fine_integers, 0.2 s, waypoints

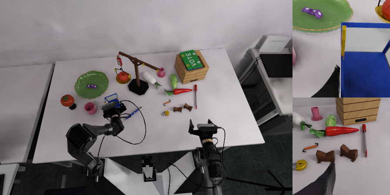R 171 -308 132, 93 -5 -36, -7 -100 -3, 99. L 341 194 88, 86 17 -48, 26 -96 13, 82. Camera -148 1 1034, 49 -1 -87, -7 -100 -3
17112,-30787,13223,25789,-1131,17711,9940,34118,19351,8803,-26402,-4518,-15922,8197

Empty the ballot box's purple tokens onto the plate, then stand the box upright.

17117,-30797,13239,25779,-1119,17707,9940,32629,19565,8048,-26444,-3348,-15608,7164
